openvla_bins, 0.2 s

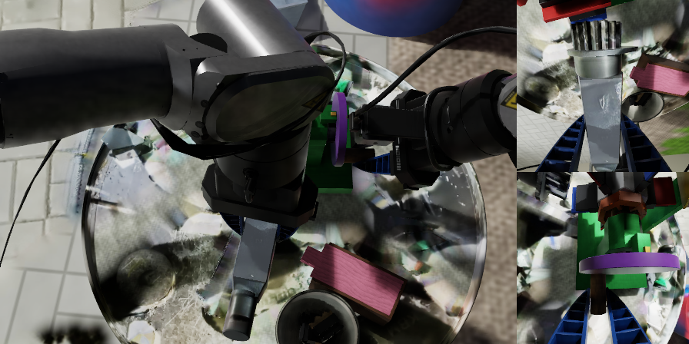R 145 -23 796, -53 18 83, 1 -98 21, 20. L 2 72 682, -1 59 81, 98 16 -11, 41. Camera 797, 0 -41 -91

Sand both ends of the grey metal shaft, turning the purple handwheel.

128 128 128 128 128 128 34 128 128 129 127 127 128 0
